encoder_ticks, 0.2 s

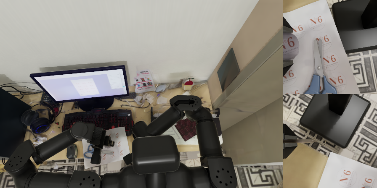R joints -84 -5 104 -126 -91 77 -15, 157 40 67, -5 9 -99, 87 49 0, 6. L joints -80 81 -105 -133 -37 -43 -60, 224 252 89, -1 -9 -100, 18 98 -9, 50. Camera 28 35 1166, 44 -1 -90, -6 -100 -2
1090,1996,3229,620,1018,2919,1882,6,1135,2975,858,535,1622,1560,1368,50

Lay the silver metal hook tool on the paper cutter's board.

1068,2000,3225,615,995,2906,1878,0,1135,2975,858,535,1622,1560,1368,39
